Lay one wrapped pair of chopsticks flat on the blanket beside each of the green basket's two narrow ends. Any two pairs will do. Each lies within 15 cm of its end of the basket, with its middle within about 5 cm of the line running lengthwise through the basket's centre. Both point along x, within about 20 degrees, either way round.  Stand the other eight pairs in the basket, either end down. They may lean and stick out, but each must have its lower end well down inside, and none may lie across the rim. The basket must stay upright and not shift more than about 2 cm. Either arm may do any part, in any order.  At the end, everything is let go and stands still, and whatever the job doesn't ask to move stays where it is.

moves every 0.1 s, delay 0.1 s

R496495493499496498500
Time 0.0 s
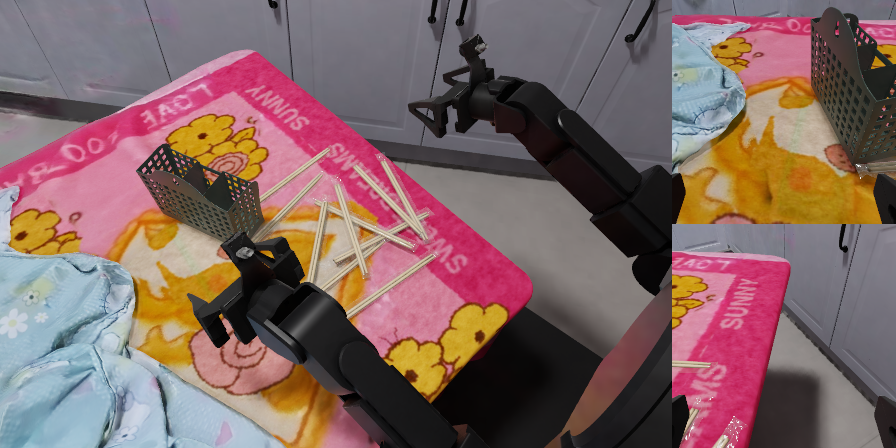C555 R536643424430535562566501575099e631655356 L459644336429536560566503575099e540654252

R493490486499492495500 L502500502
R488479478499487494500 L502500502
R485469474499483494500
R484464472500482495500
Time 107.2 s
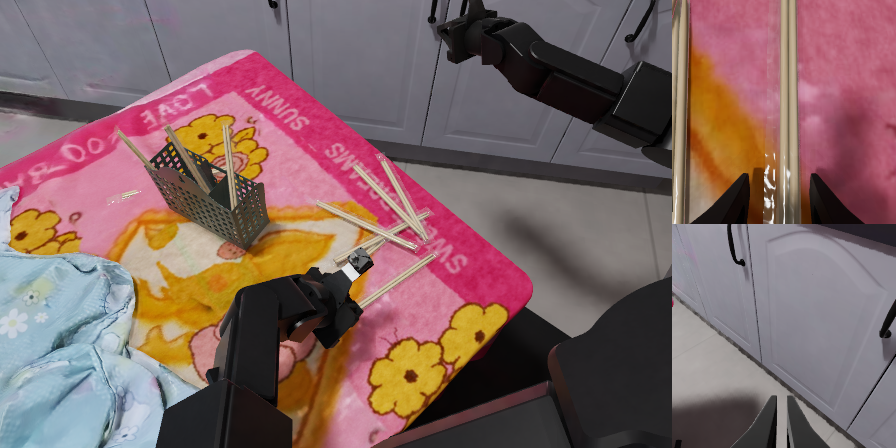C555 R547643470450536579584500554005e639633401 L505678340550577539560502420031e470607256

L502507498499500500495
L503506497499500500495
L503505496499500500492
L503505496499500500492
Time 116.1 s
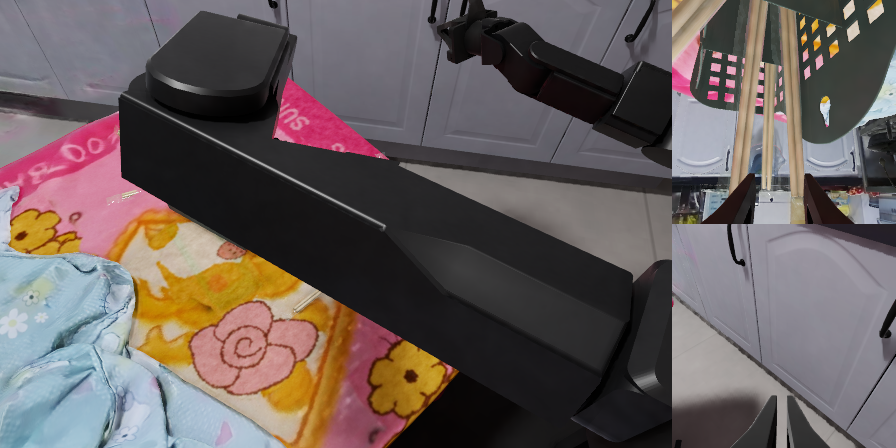C555 R547643470450536579584500554005e639633401 L441633382431572508489500401025e475555320

L521473505508495496500
L519472508514490493500
L512482507515487493500e493496488
L506493502514485493500e493499489
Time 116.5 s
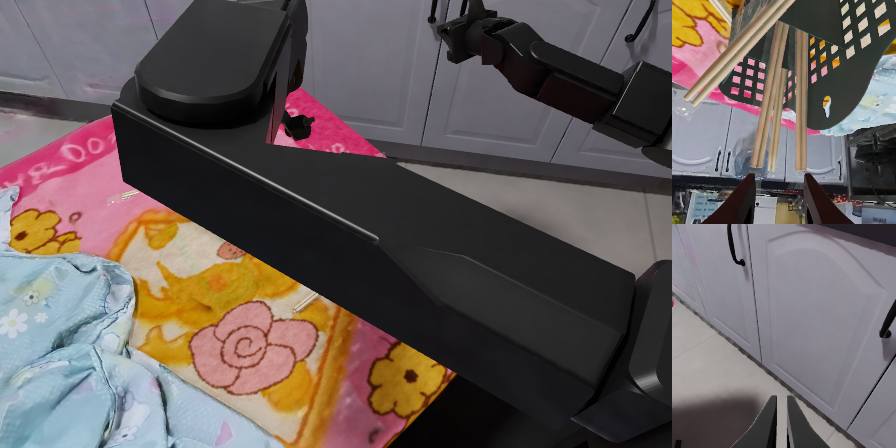C555 R547643470450536579584500554005e639633401 L452627385436576509498509400025e475554319

L506497503512485495500
L510501504512485493500
L512506505512485492500
L513508504511485492500
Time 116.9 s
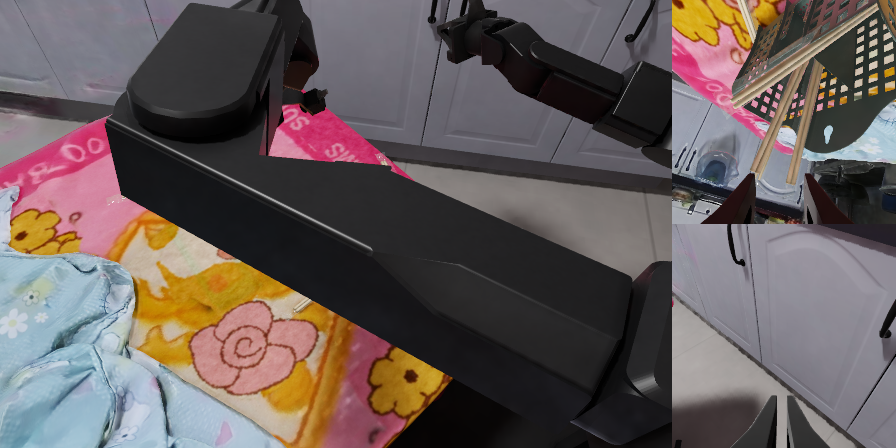C555 R547643470450536579584500554005e639633401 L458627388441580509520526405025e473556317

L515508505511485492500
L517508506512485492500
L519509506511485492505
L521509506511485492505e499508499
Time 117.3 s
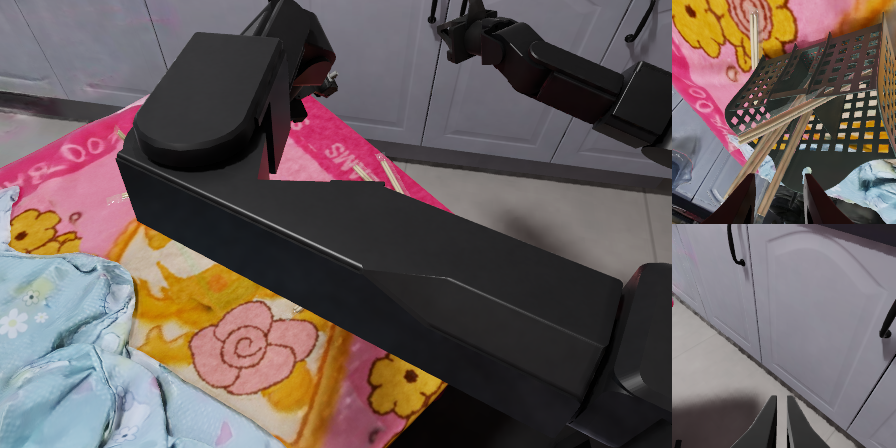C555 R547643470450536579584500554005e639633401 L464631391447584509543536418026e473562317

L521509507511485492500e501505501
L520508506509487494500
L521509507509486493500
L527513508510486492500
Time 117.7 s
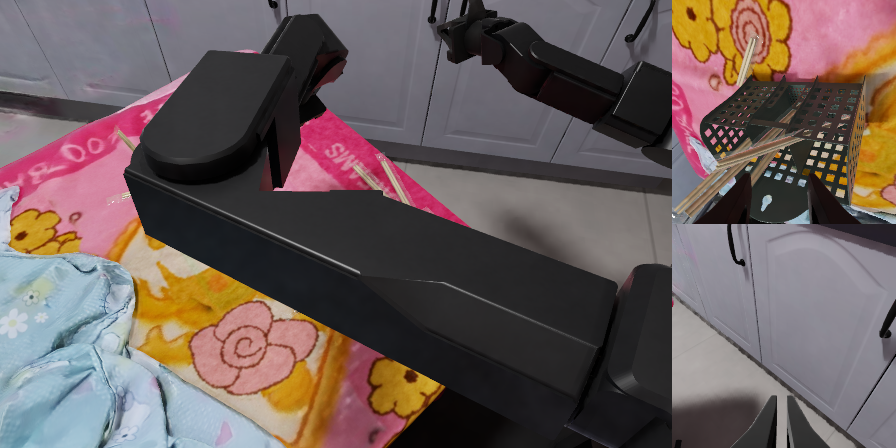C555 R547643470450536579584500554005e639633401 L470635393453588510565542437029e473566317

L531510511511487492500e505510507
L532507512511487492500e506505509
L527506510509488494500
L526507509509487493500
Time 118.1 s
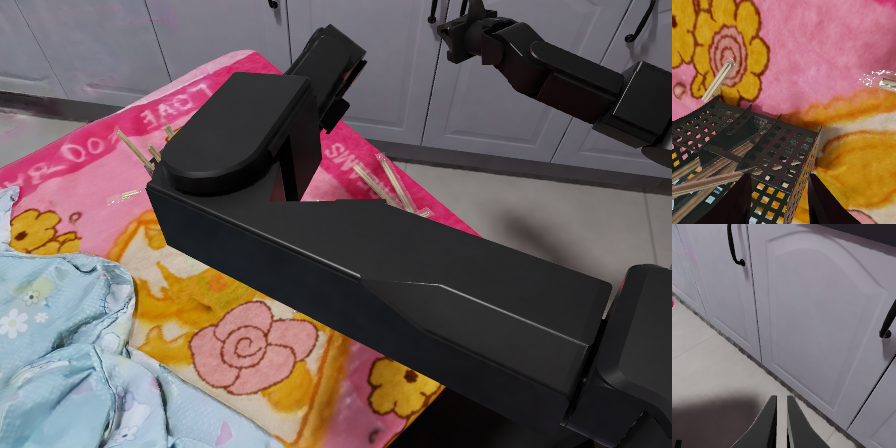C555 R547643470450536579584500554005e639633401 L480640397460591513582542460029e474572319

L529512507509486491500
L531510509510486491500e508512509
L530506511511486492505e509508510
L526505510509487495504
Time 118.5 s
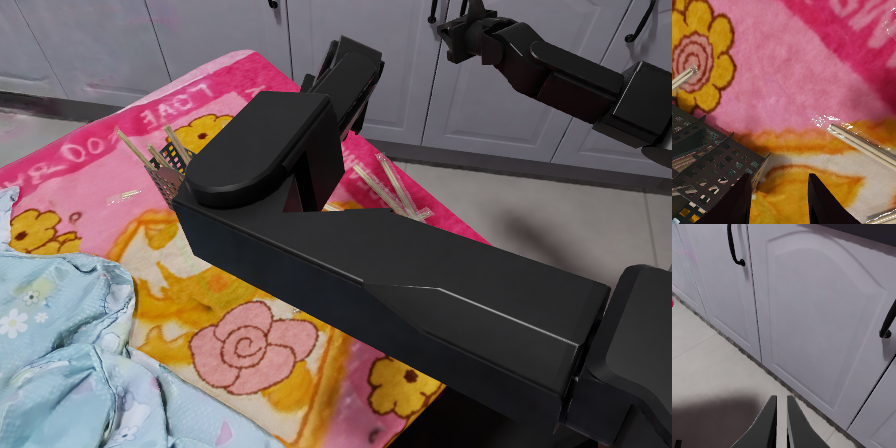C555 R547643470450536579584500554005e639633401 L489646399467593516593535487030e477580322

L526507509509487494500
L528512507510486492500
L527509508511486492500
L526507509510486492500e511516507
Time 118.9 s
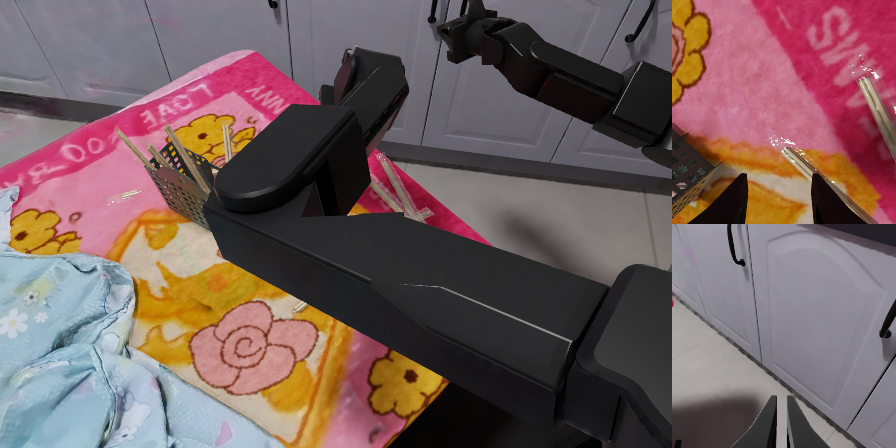C555 R547643470450536579584500554005e639633401 L497651402470593520595528512033e481586325

L524508509510485492500e512516507
L521507509510486493500
L520513506510485492500
L516514506510484492500
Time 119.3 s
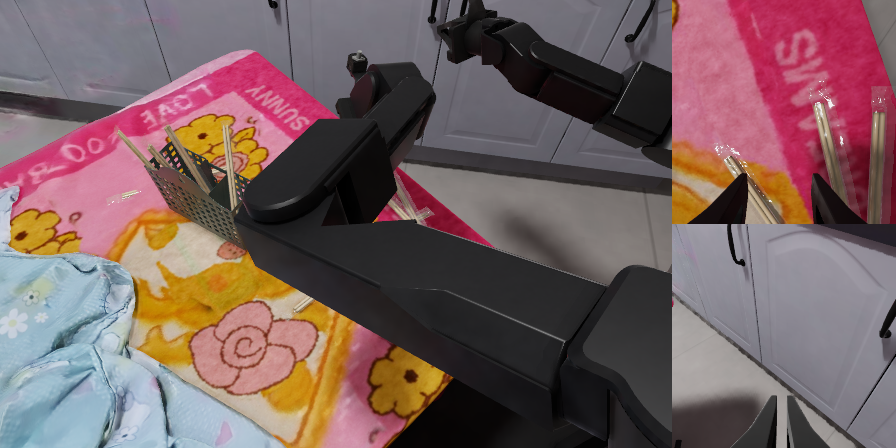C555 R547643470450536579584500554005e639633401 L506655405474593527592516536033e487595327

L512518508509485492500
L506520509508485493500
L500516504505489496500
L496512503502495498500
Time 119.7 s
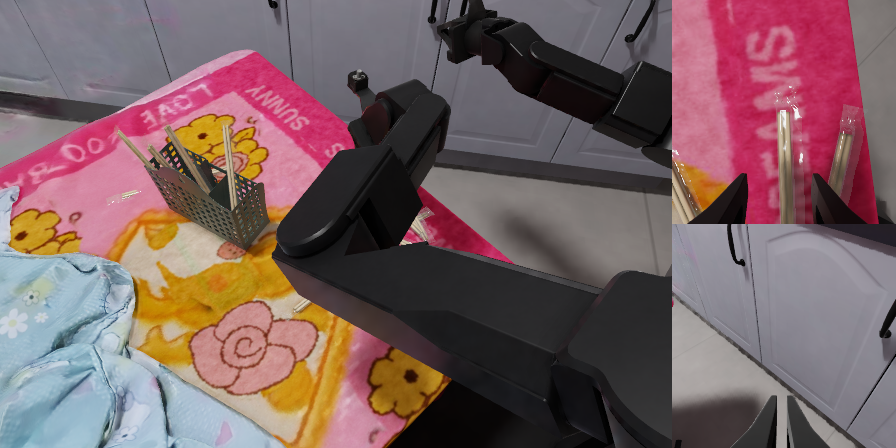C555 R547643470450536579584500554005e639633401 L511664407477592533585503553033e493607327

L493509506
L493510505
L496510503
L497507503
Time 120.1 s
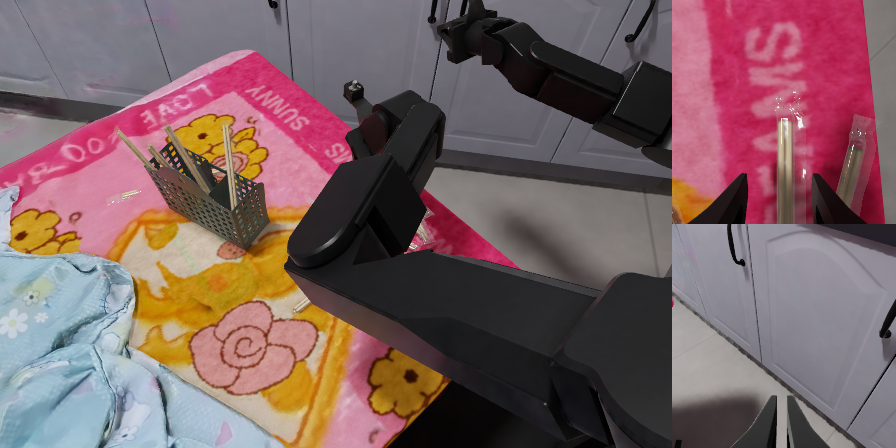C555 R547643470450536579584500554005e639633401 L510669408476591533583502555033e495611326

L496505503
L497504503
L497505503
L497505503
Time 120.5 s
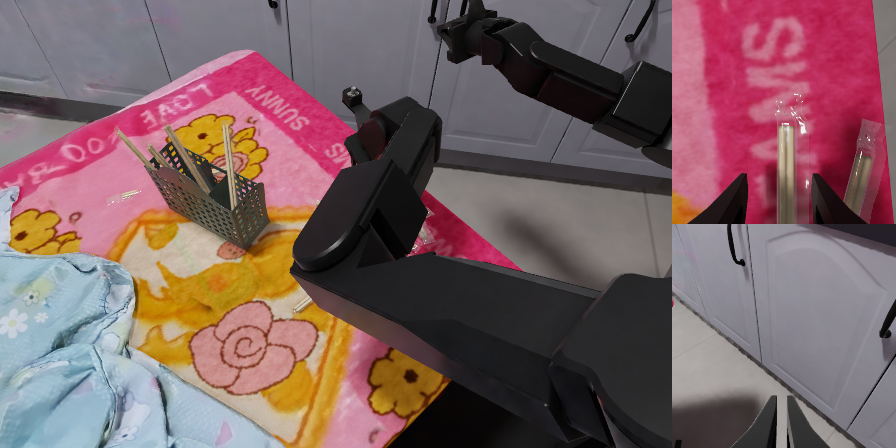C555 R547643470450536579584500554005e639633401 L509672408476591533583502555033e496612326

L497502503
L498500502
L498498502
L499497502
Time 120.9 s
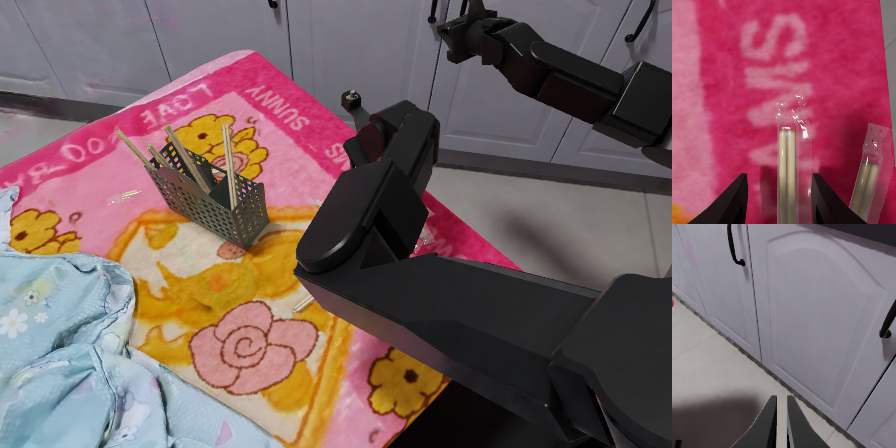C555 R547643470450536579584500554005e639633401 L509674408476591533583502555033e497613326

L499497502
L499497502
L499498501
hold
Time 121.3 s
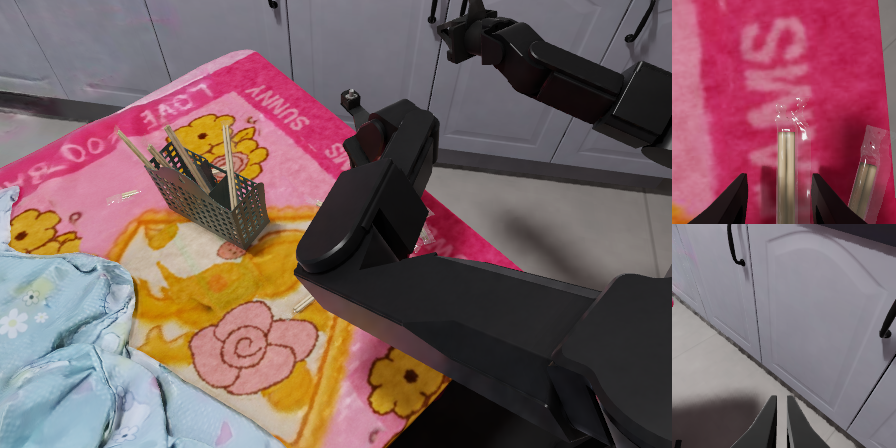C555 R547643470450536579584500554005e639633401 L509673409476591533583501556033e497613326

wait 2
L500504501
L501510502
L500515502
L500516501
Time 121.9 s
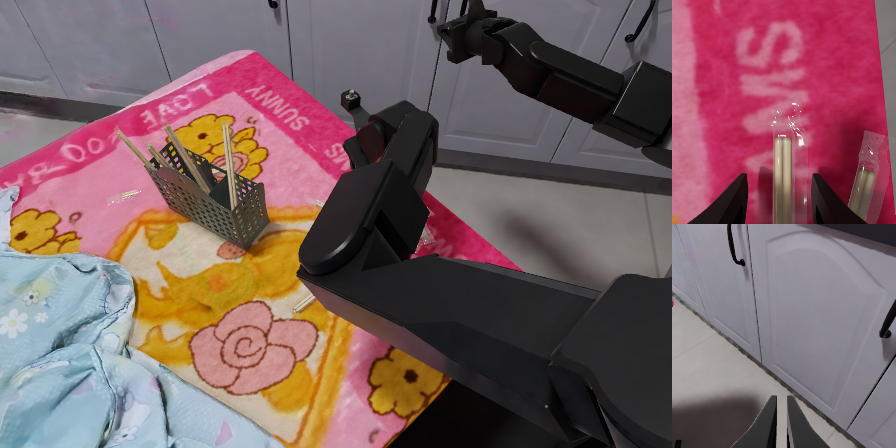C555 R547643470450536579584500554005e639633401 L509675410476591534583501556033e498614326

L497512501
L497510500
L497508500
L499506500
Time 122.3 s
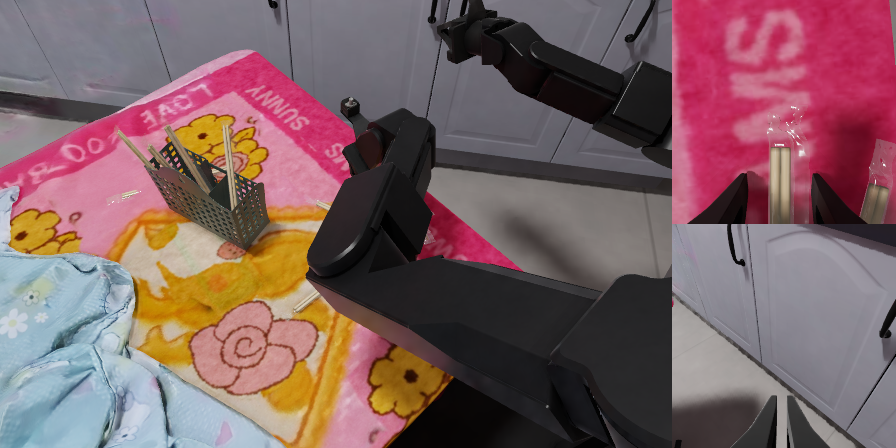C555 R547643470450536579584500554005e639633401 L509679410476591534583501556033e500616326

L499504500500499500495
L499504499499499500495
L499504498499499500492
L497504497499499500492
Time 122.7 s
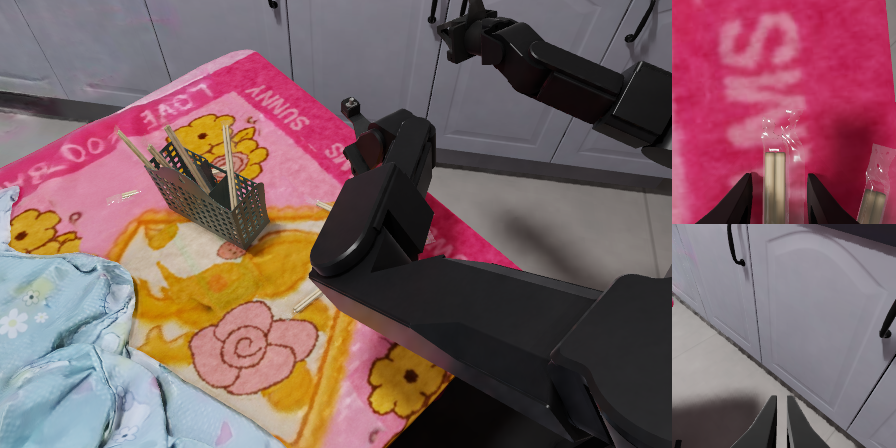C555 R547643470450536579584500554005e639633401 L509679411476591535583500556027e501616327

L498504497499499500492
L497504497499499500492
L497504497499499500492
L496504497499499500493
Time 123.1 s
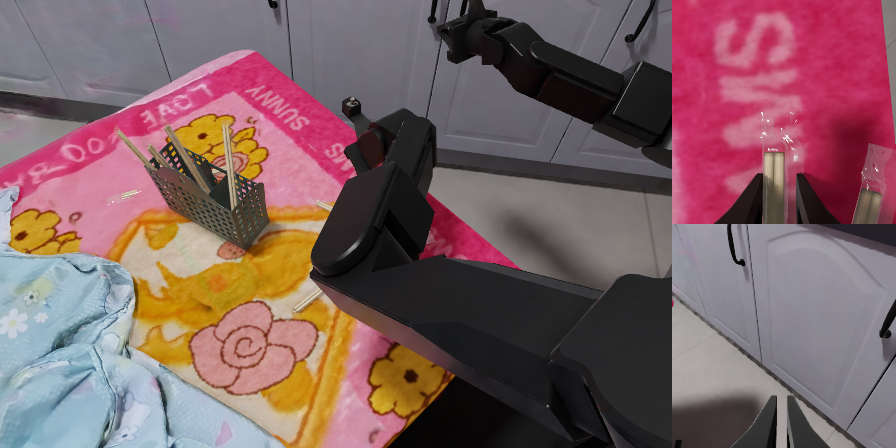C555 R547643470450536579584500554005e639633401 L509679411477591535583500556015e501616327

L498504497499500500495
L499503497499500500495
L499503498499500500495
L500502498499500500495
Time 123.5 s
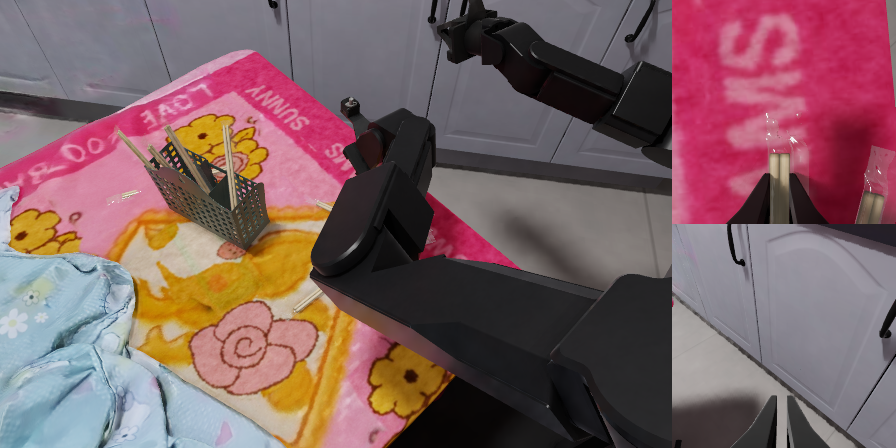C555 R547643470450536579584500554005e639633401 L509679411476591535583500556009e501616327

L500502498499500500495
L500502498499500500506
L501492497
L503481495
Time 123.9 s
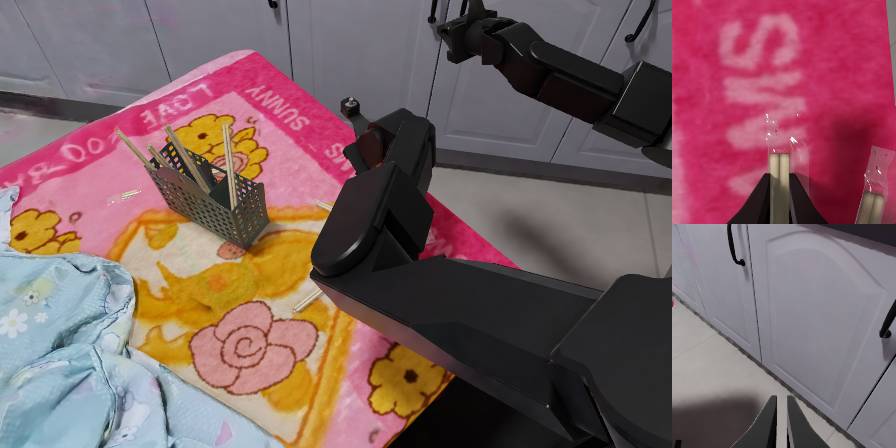C555 R547643470450536579584500554005e639633401 L509679411477591534582500557009e501616327

L507464496
L505450498504503502500
L498456506506503504500
L499473508505504503500
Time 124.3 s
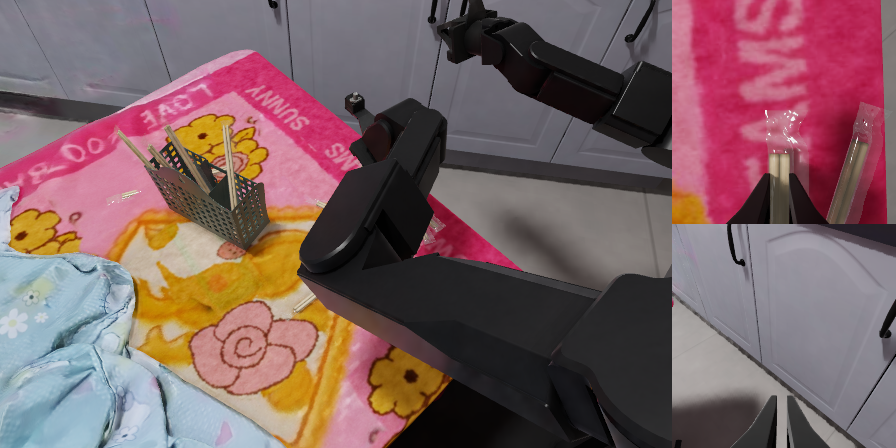C555 R547643470450536579584500554005e639633401 L512671407478593530581500558009e498613326

L500489504502503502500
L499492503502502502500
L498491503502501502500
L498491503
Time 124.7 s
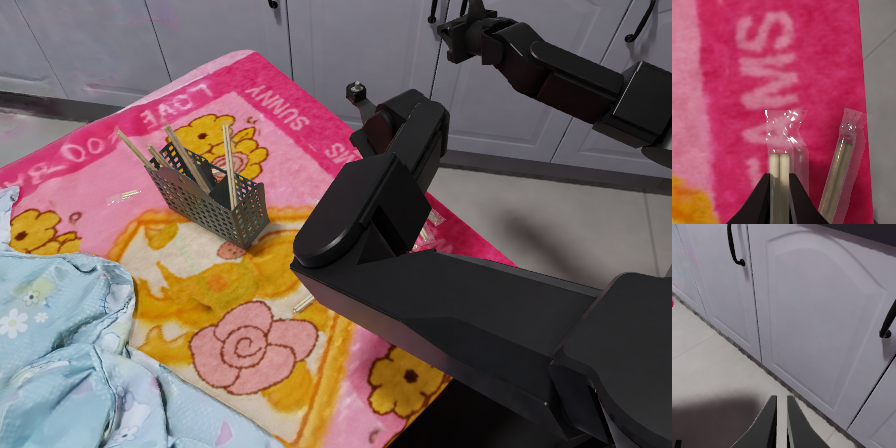C555 R547643470450536579584500554005e639633401 L512669408478592532582500557009e496611327

L498493503
L497494503
L497495502
L498498501
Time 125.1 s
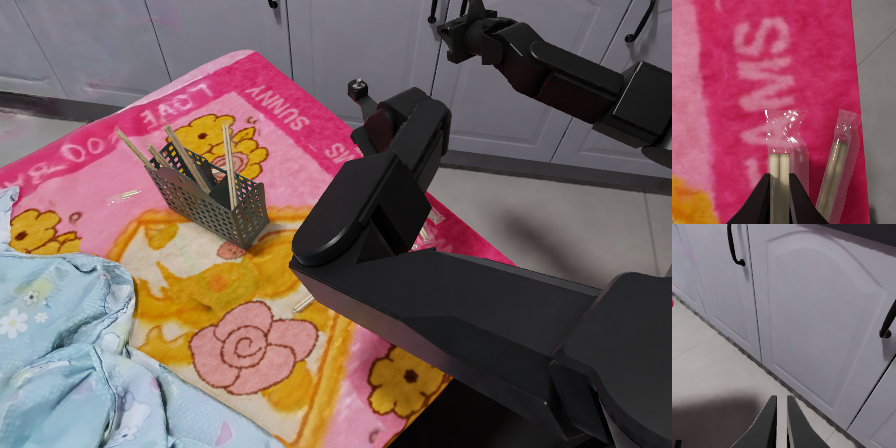C555 R547643470450536579584500554005e639633401 L512667408477592533583500556009e496611327

hold
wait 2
L495489500504499503500
L491478499508498506500
L485467497512498509500
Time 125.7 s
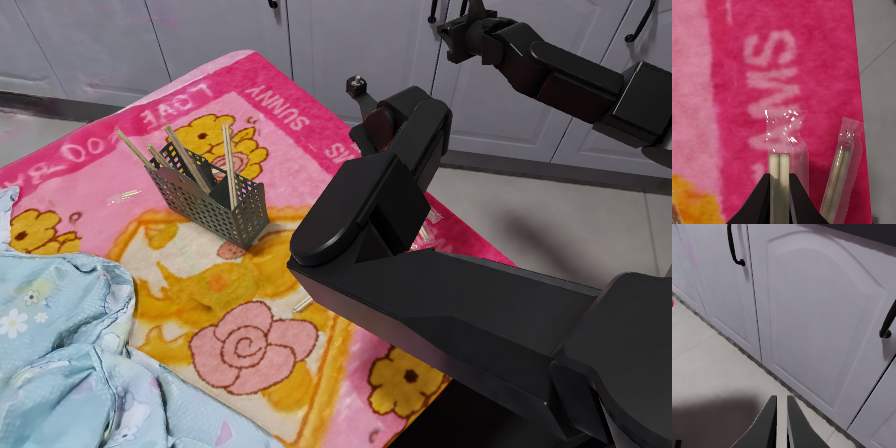C555 R547643470450536579584500554005e639633401 L510664408473589536582501558009e495610326

L482461497514498512500
L478461495514498512500
L476462495514498512500
L472464492514497512500
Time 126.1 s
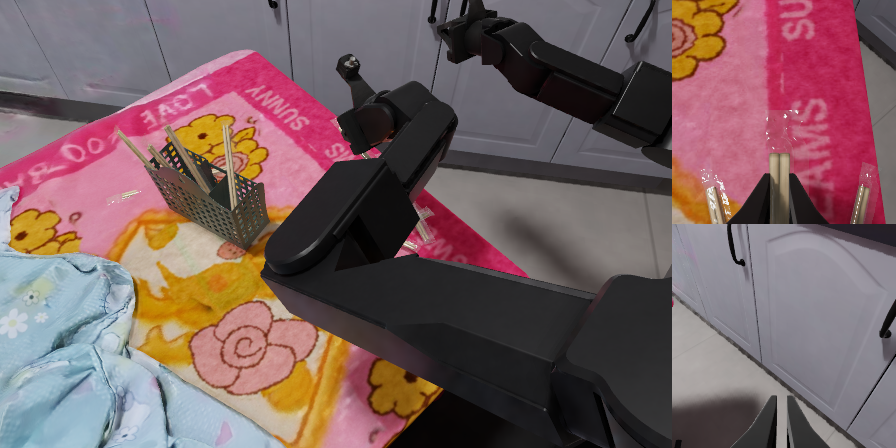C555 R547643470450536579584500554005e639633401 L500649407456574551578504562009e489607321

L470465490514497512500e486503479
L469465490514497512500e487506477
L469469488514495509500
L469471486513495510500
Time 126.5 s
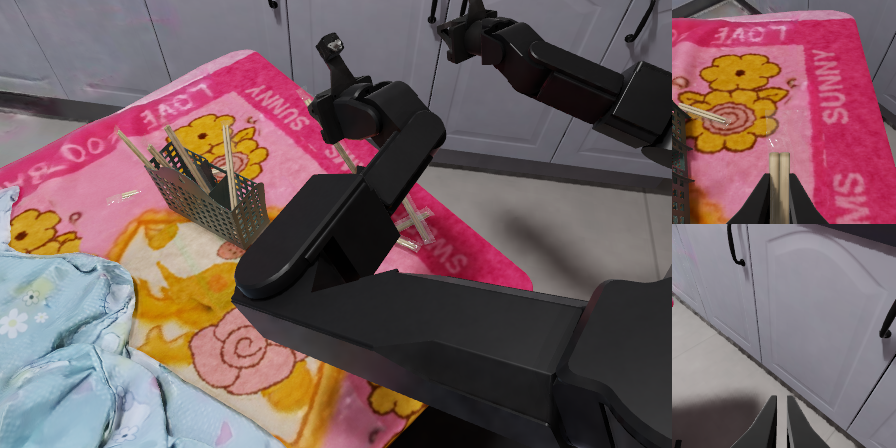C555 R547643470450536579584500554005e639633401 L486633404440551562574506567009e482606314

L469471485513495510500
L468468485514495511500e494512475
L468469484513494511500e496516474
L469476482512494509500
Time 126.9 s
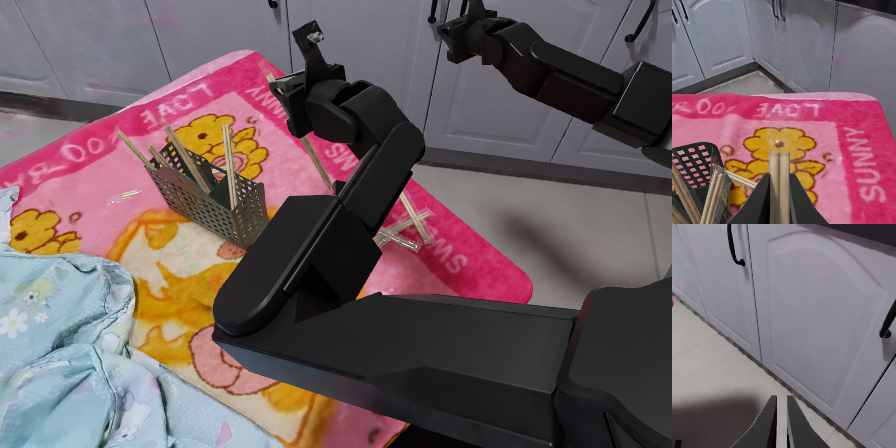C555 R547643470450536579584500554005e639633401 L473617399428524565568507573009e478608306

L468473482513494511500
L468473481513494511500
L470475481513494511500
L474482481512493511500
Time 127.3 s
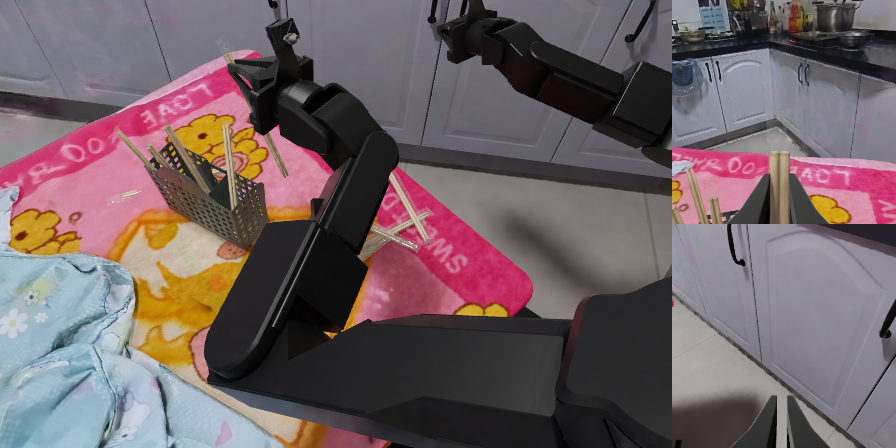C555 R547643470450536579584500554005e639633401 L461603393422497562562505578009e477611298

L475487481512492511500e510523485
L479505483511492511500e519532487
L481521483510491510500
L491542490504495503500
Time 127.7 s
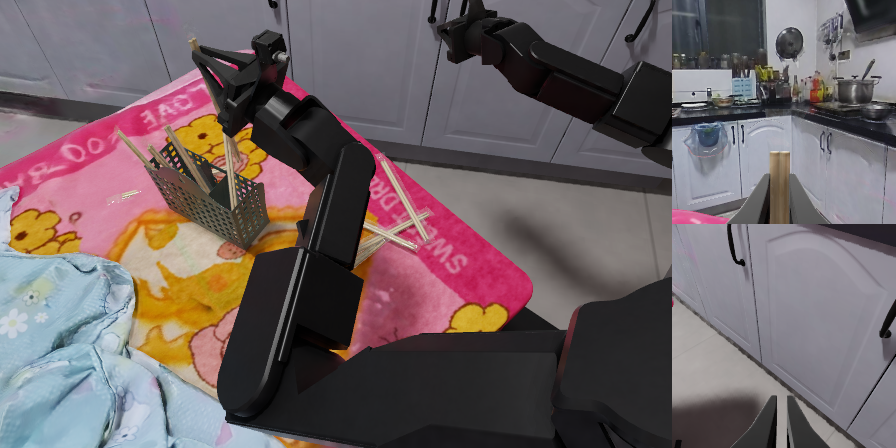C555 R547643470450536579584500554005e639633401 L453595385421467552555502584009e480618292

L500548498500498497500
L506547500500499496500
L504533501500499496500
L503534499499499496500
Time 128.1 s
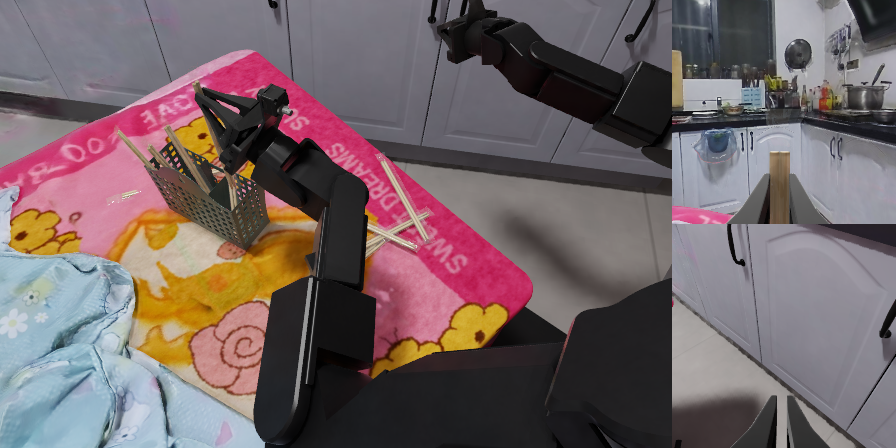C555 R547643470450536579584500554005e639633401 L452609382421463549552502585009e487628288

L503533499500499497500
L504539499499498496500
L505535501499499495500
L503526501500499496500e518515500
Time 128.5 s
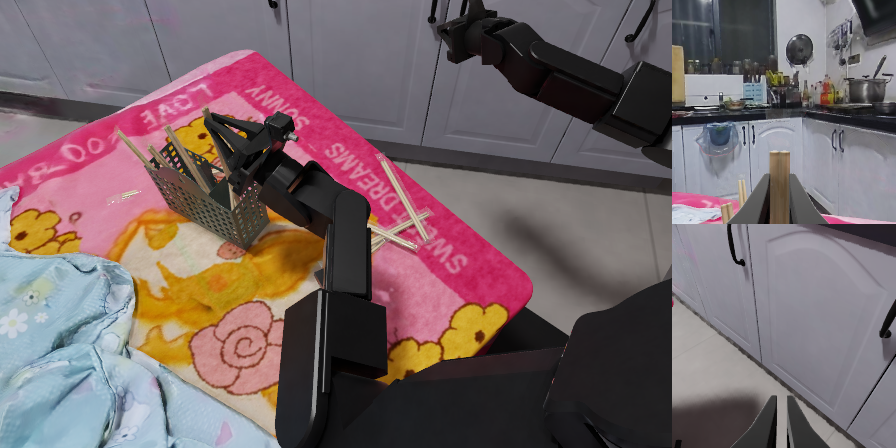C555 R547643470450536579584500554005e639633401 L454619382421463549552502585009e491633287

L502521500500499497500
L503522499499499497500
L503521500499499497500
L502518500500499496500
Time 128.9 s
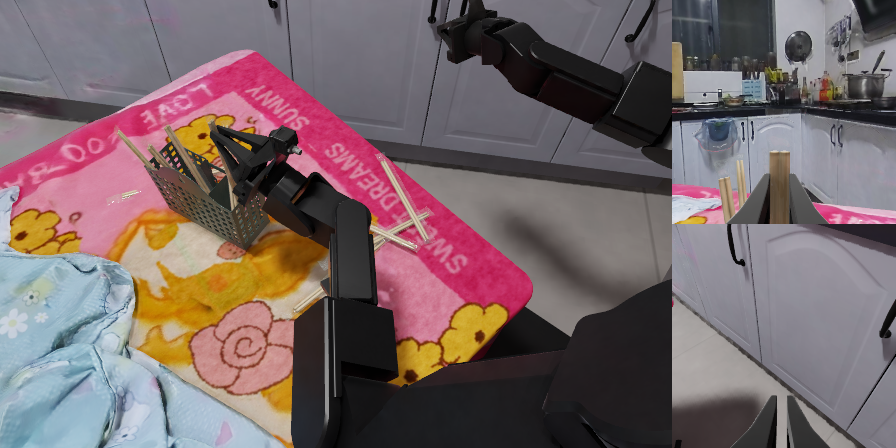C555 R547643470450536579584500554005e639633401 L454624381421463549552503585009e495636286

L502516501500499496500
L504516501500500497500
L503517501500499497500
L503517500500499496500
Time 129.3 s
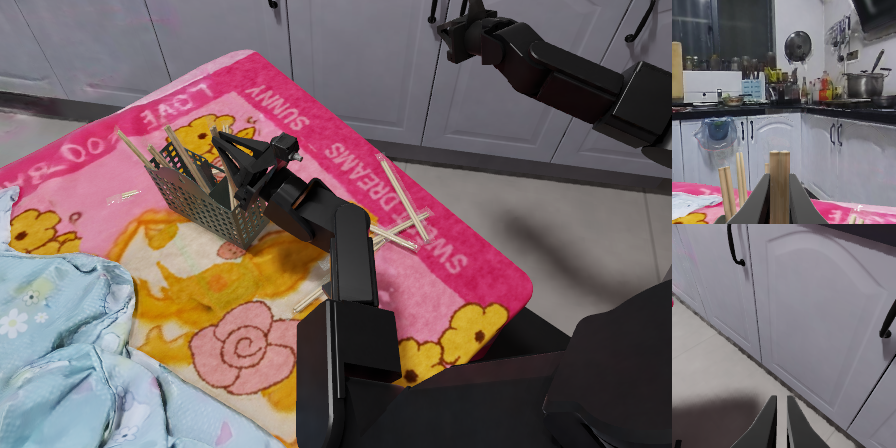C555 R547643470450536579584500554005e639633401 L454626381422463549552502585009e496637286

L503514501500499496517
L503510501500499496517
L502509501500499496512
L503508501500500497500
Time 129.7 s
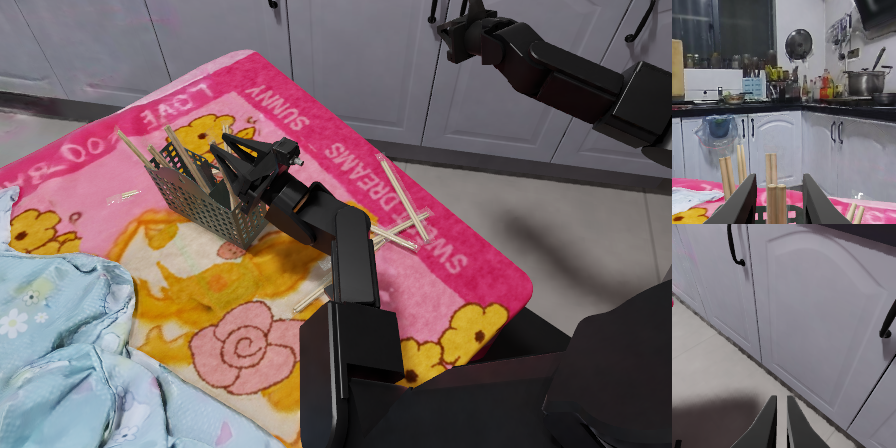C555 R547643470450536579584500554005e639633401 L454628381421463549552502585024e497637286

L502508501500500497500
L502508501500499497500
L503507501
L502504501
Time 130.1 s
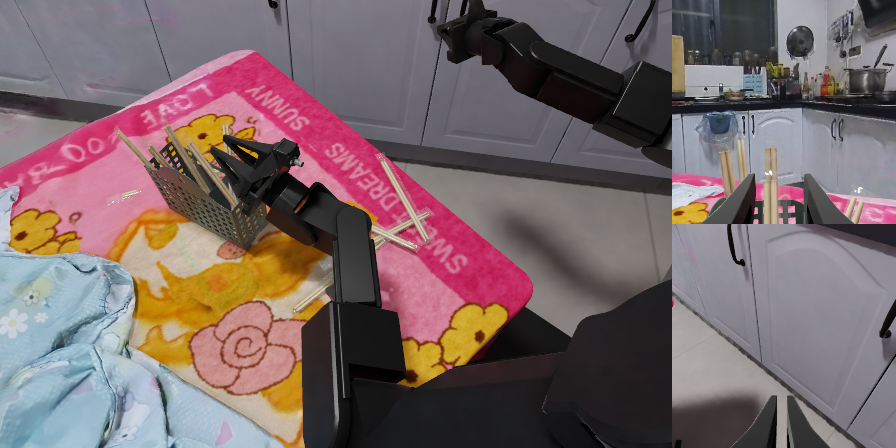C555 R547643470450536579584500554005e639633401 L455629381420464549552501585025e497638286

L499503499
L498501499
hold
hold
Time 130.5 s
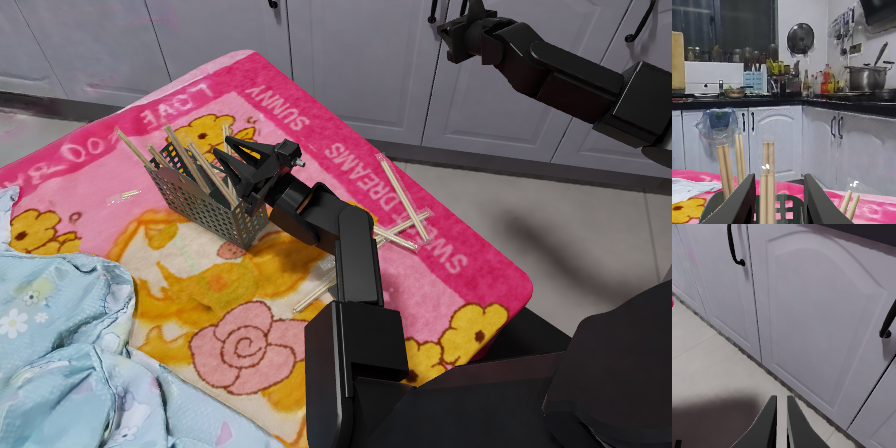C555 R547643470450536579584500554005e639633401 L455630382420465549552501585025e498638286

hold
L511494494499501499500
L523488488
L538485494496507496500
L538494499490511491500
L535497505488512491500
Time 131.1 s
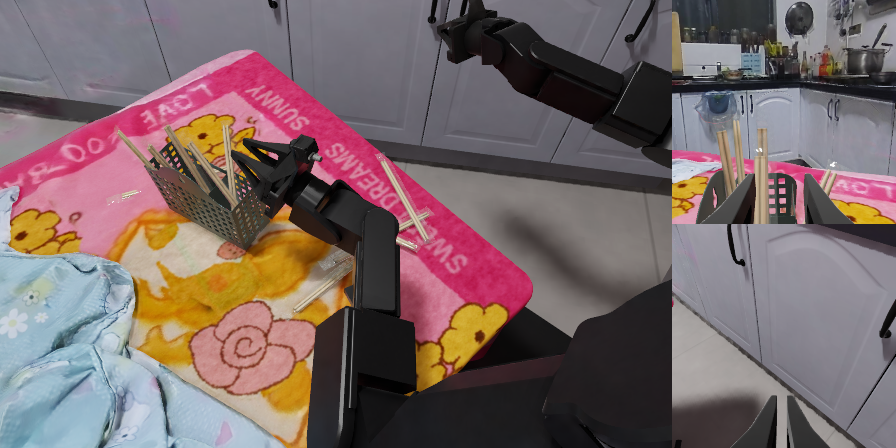C555 R547643470450536579584500554005e639633401 L464630380418477553554502584025e498638285

L532497512489512491500
L531496519490511492500
L531501519489510492500e492490513
L531507519488510491505e495492514
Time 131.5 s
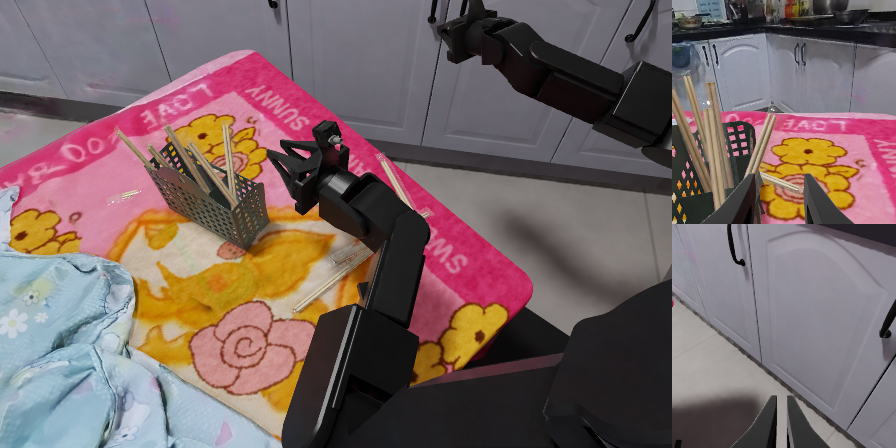C555 R547643470450536579584500554005e639633401 L475634384424503565565507576025e492634286

L532509520488510489505
L523498517495508495500
L525495519495508495500
L529506518489508491500
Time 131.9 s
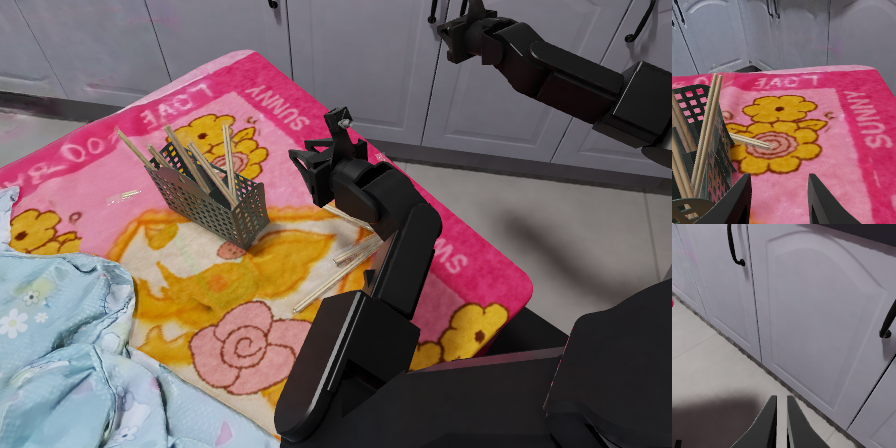C555 R547643470450536579584500554005e639633401 L483640388431523569572509569029e491632290

L523499517494507495500
L525497518495507495500
L529507517489508492500
L523500516493507496500
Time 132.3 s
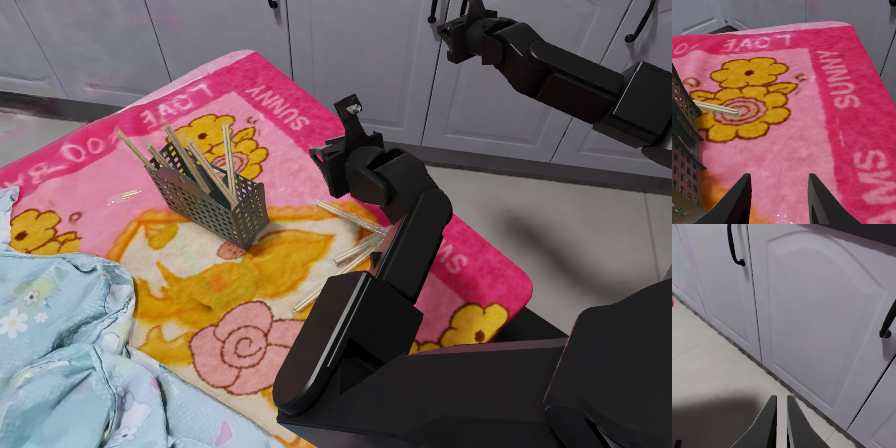C555 R547643470450536579584500554005e639633401 L492645393441541569578509562029e491629296

L523498518493506496500
L525508515488506492500
L532509520486508491505e508492526
L534506521486509491505e510492528
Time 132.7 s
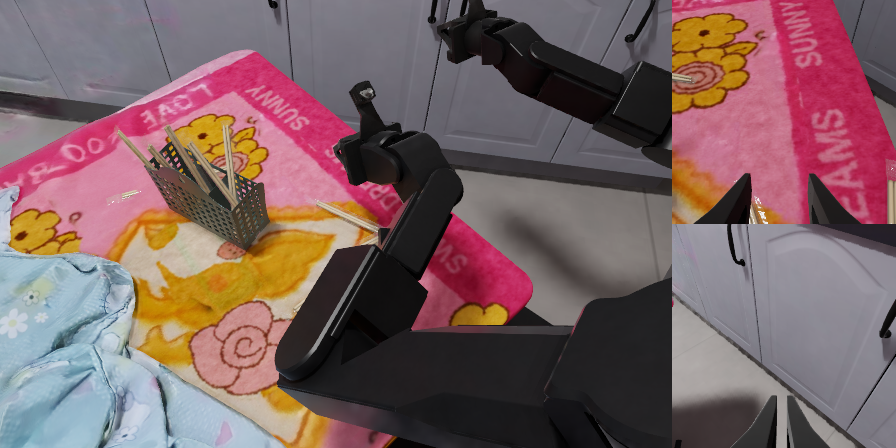C555 R547643470450536579584500554005e639633401 L502649398453559565584508553030e492626304

L530508518486507491500
L523506517487506492500
L521508517486506492500
L520511516486505491500
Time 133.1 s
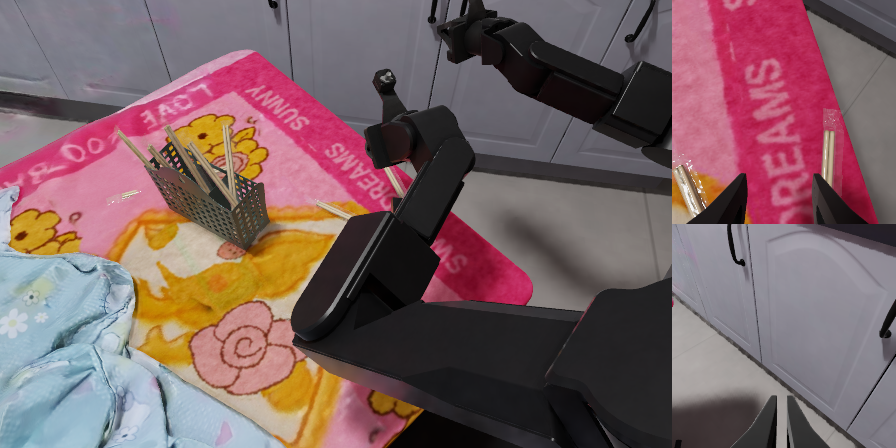C555 R547643470450536579584500554005e639633401 L516655404471579554591505542034e496624313

L514516516487504492500
L507519514489504494500
L500517510492502497500
L495514508496500499500
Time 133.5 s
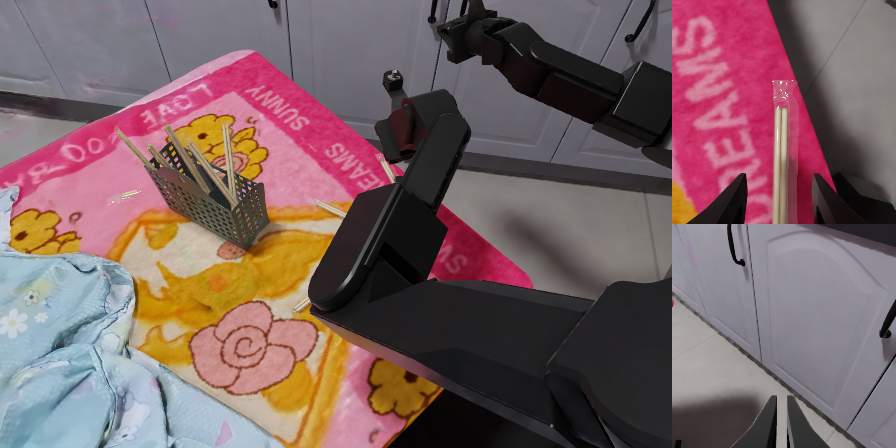C555 R547643470450536579584500554005e639633401 L523664408485590540594500534034e500622320

L495511508
L497510506e502496505
L499509504e501496505
L499507503
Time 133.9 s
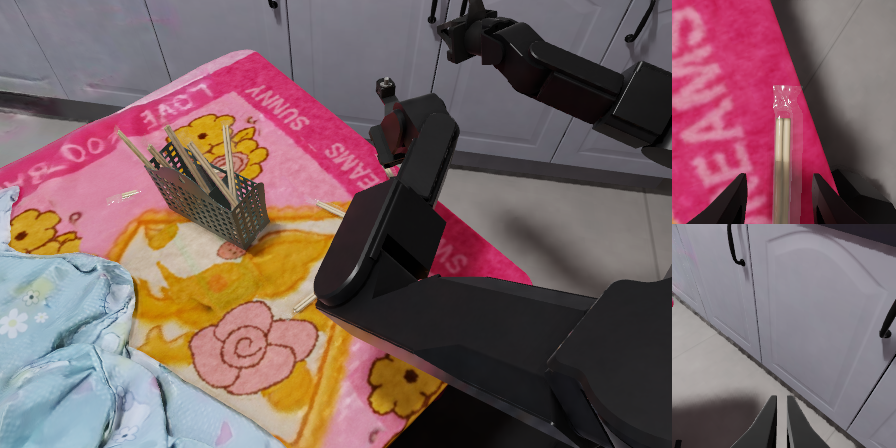C555 R547643470450536579584500554005e639633401 L522669410487591538594499535034e501622322

L500506504
L502506504
L502506504
L502507503
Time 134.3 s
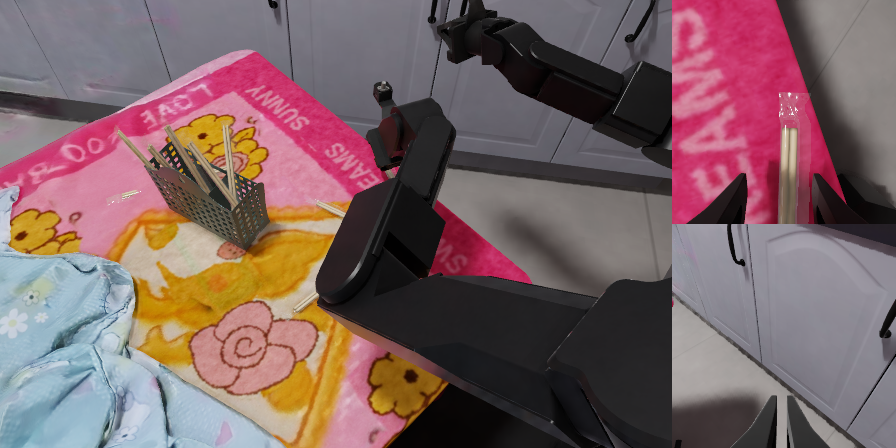C555 R547643470450536579584500554005e639633401 L521672411485591538593500535034e502622322

L502505501
L504503500
L504501500
L504501500
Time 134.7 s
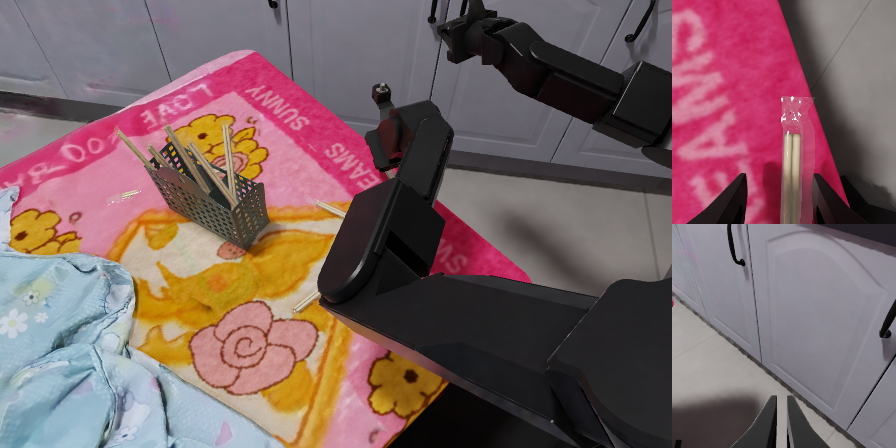C555 R547643470450536579584500554005e639633401 L520673411485591538593501536034e502622323

L504501500
L504501500
L504501501
L503501500
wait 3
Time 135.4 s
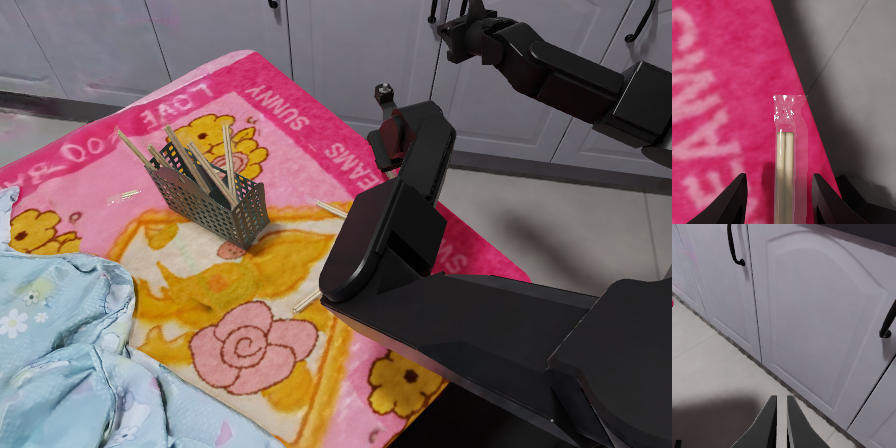C555 R547643470450536579584500554005e639633401 L521673411485591538594501535034e503622323

hold
L500505501
L500510502500501500500
L501514502
L500514502
L500511502
